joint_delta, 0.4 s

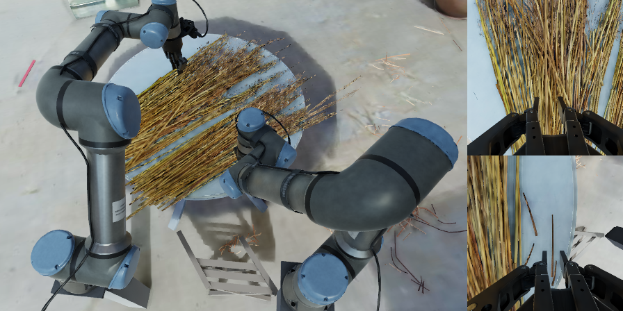R joints -43 -96 -131 -43 90 94, 379 -137 53, 0 0 -100, -74 -67 0, 21. L joints -94 -130 -62 -78 90 39, 747 167 159, 0 0 -100, -69 -72 0, 30. Camera -173 -137 1090, 51 4 -86, 9 -100 0

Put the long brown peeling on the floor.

R502448479573500507501
